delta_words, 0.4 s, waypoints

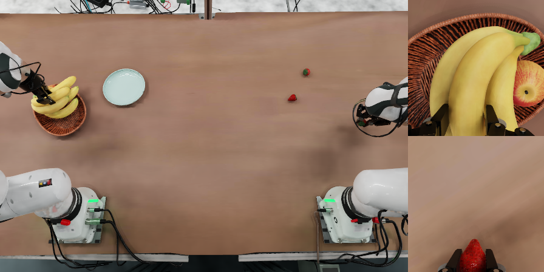R 670 966 418, 0 100 1, 85 1 -52, 28. L -656 901 506, 1 100 2, -43 -1 90, 43. Camera 1024, -1 94 35, 100 1 0

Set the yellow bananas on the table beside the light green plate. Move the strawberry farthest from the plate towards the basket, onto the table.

R left 78 up 2 near 4 ccw 4 close 27 L right 2 up 51 away 4 tipnear 1 cw 1 close 40
